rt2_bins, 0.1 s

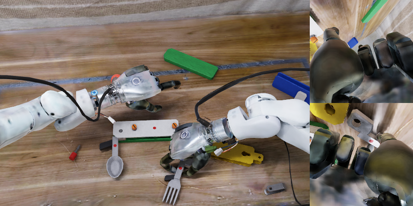R 391 -80 13, -22 13 -97, -52 -85 1, 14, tips -7 -147 241, -7 -169 242, 5 -144 145, 30 -140 147, 46 -147 132. L 592 -73 95, 32 -54 -78, 40 -67 63, 64, tips -54 129 237, -52 204 234, -22 150 141, 1 149 140, 15 160 128. Camera 29 42 881, 57 -9 -82, -15 -99 0

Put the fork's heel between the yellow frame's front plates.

0 128 128 128 128 128 128 255 128 128 128 128 128 128 128 128 128 128 128 128 128 128 128 129 126 128 128 128 128 80 128 128 128 128 128 128 128 128 128 128 128 128 128 128 128
